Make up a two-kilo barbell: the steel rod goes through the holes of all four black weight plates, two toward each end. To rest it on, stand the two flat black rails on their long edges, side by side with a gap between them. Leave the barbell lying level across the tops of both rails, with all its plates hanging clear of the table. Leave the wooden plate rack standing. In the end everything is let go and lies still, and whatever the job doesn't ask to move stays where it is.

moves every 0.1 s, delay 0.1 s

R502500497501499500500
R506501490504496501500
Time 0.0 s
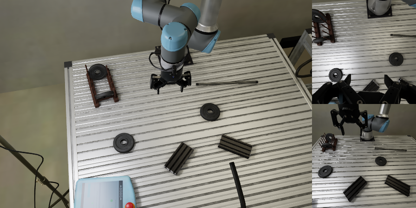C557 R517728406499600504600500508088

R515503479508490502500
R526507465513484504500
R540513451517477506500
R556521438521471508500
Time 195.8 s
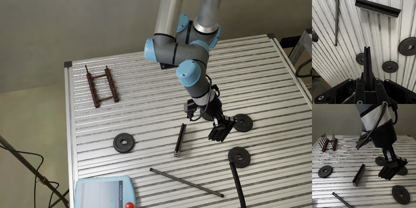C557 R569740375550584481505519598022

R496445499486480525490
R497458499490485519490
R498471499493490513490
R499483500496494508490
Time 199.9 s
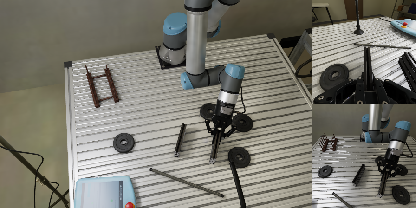C557 R565774373479571433404500530022

R499502501
hold
hold
hold
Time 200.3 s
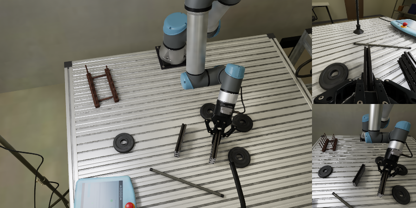C557 R565775373479571433404500529022

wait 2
R499504499
R498508498499501500490
R498509497
R498510497
R498508497
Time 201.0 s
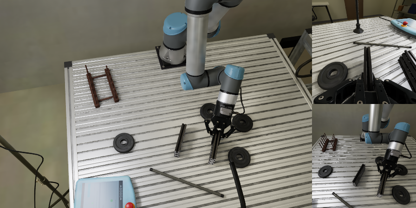C557 R565776373479571433404500530022

R499506498
R499505498
R499503498
R499502498
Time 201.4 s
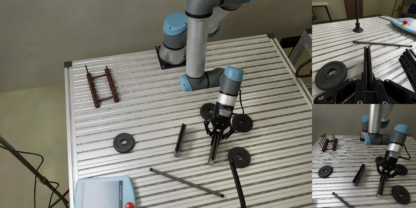C557 R564778373479571433405500530022

R500501499
R500501499
hold
R500500499499501499528
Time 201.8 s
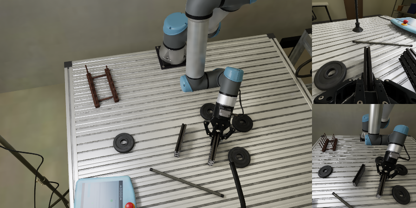C557 R564779373478571433405500530022

R500499499499501499528
R500499499499501499528
R500499499500501500528
R500500500500500500516
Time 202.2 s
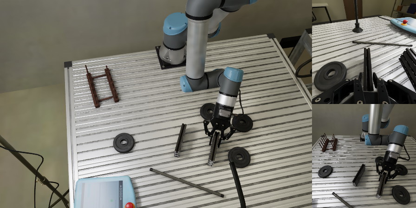C557 R564779373478570432405501531041

hold
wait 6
R500493500
R500486500
R500469500
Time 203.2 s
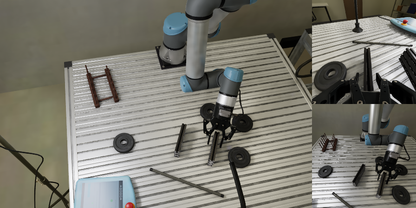C557 R564779373478570432405500531050

R500454500
R496447496502508496495
R493446492504515493495
R488446486505522489495
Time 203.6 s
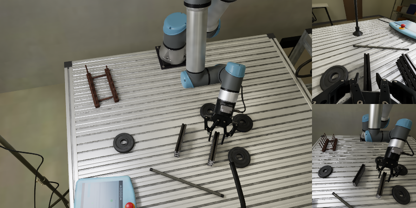C557 R564770373478571433405501532050

R484447483506526487490
R480447479506529486500
R477447476507530485500
R474447472507531485500
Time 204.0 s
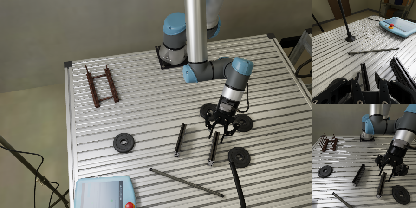C557 R561758369473577442414508550042

R472447469507531485504
R478459476505524488505
R484471483503516492505
R490482490501509495505
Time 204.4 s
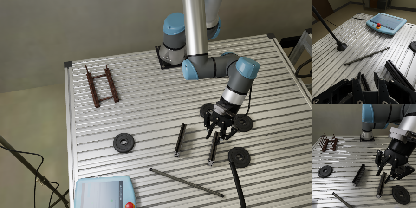C557 R555747363470583453430514570041

R495489495500505498500
R497493497
R498495498
R499497499
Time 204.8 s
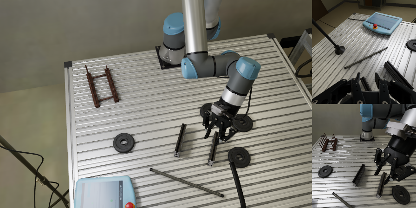C557 R554744361470585456434515574044

R499498499
hold
hold
hold
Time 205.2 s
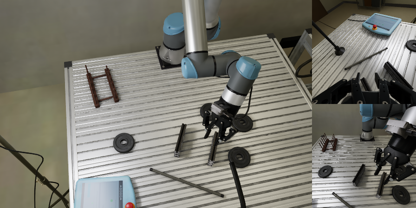C557 R553743361469584456435515574044

hold
R499503498501501499500
R497509492502506495500
R492519482504513490500
R486531472506522484500
R480541463509532479500
R473550457511540474500
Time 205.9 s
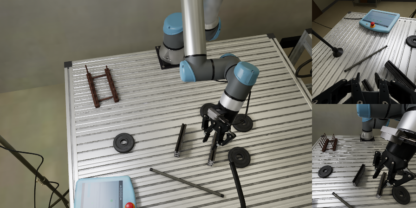C557 R551747357472587460443518580044

R468556454513547472500
R464559455514552471500
R461559458515554472500
R461556463516554475500
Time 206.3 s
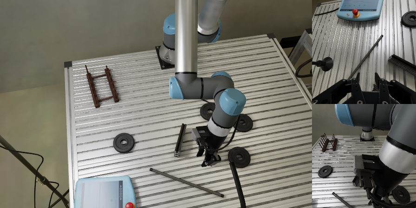C557 R544759346481596478480519596044

R463551469516550478500
R468543476514543482500
R476533483511533487500
R484522490507522491500
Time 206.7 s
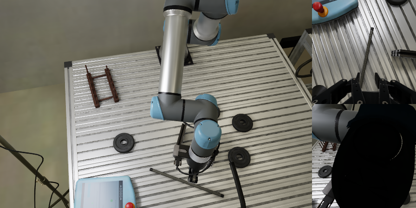C557 R535771338494600495524507597044

R491513495505513495500
R496508498503507497500
R498505499502503499500
R499503500
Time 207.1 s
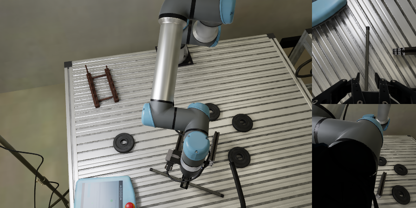C557 R532774336500600499538501593044

R500503500
R500502501
hold
hold
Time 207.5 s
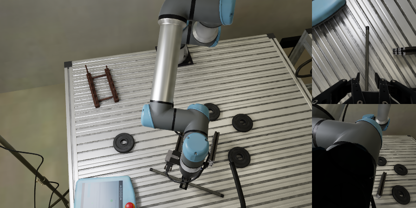C557 R532775336500600500538500592044

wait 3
R500506500
R500512500
R500514500
R500518500
R501520500
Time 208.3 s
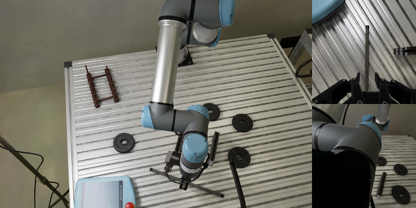C557 R532777336500600500539500592044

R501517500
R501516500
R501515500
R501513500
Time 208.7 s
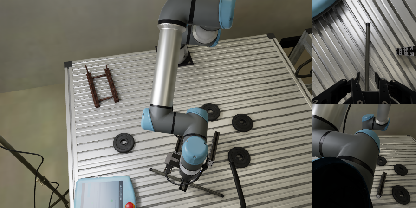C557 R532781336500600500539500592044

R501511500
R501509500
R501507501
R501506501
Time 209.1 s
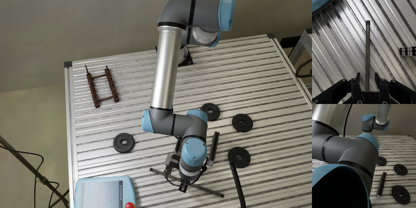C557 R532784336500600500539500592044

R501504501
R501503500
R501502500
R501501500500500500460
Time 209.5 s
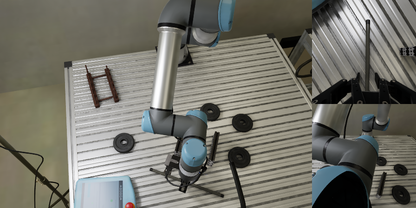C557 R532785336500600500539500592044

R501501500500500500460
R500501500500500500460
hold
R500500500500500500473
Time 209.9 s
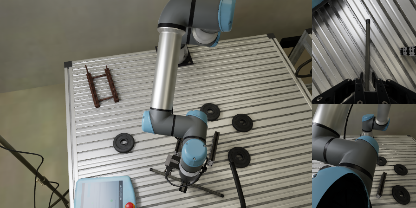C557 R532785336500600500538500592020

R500500500500500500488
R500500500500500500489
R500500500500500500489
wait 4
R500494500
R500488500
R500474500
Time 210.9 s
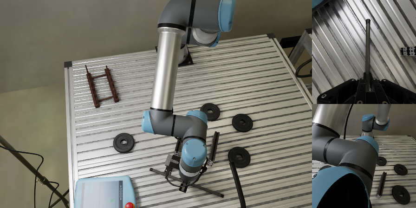C557 R532785336500600500538500592011

R500460500
R500462498
R500471498
R500481498
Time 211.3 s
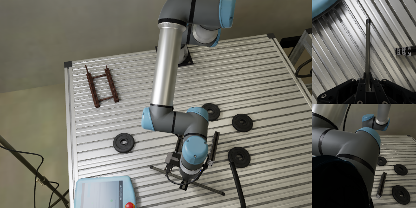C557 R532779337500600501538499592011

R499488498
R499492498
R499494499
R500495499
